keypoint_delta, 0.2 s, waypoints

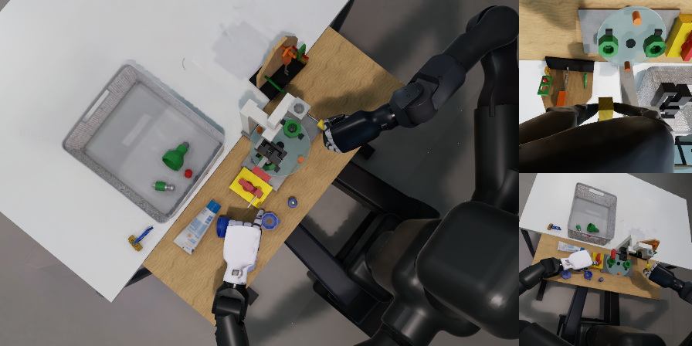R 155 1099 216, -41 86 29, -58 0 -81, 13, tips -30 99 159, -34 133 174, -32 94 110, -52 98 108, -68 101 103. L 2 1221 5, 29 83 48, 12 -53 84, 47, tips -7 104 161, -6 174 167, 9 105 109, 27 109 111, 48 115 108. Camera 1351, 0 99 10, 100 0 0

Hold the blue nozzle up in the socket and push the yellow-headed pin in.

R500500501493501487508501509t500499501i500501500 L527500502485511493468504503t500499500i500500500l500500500
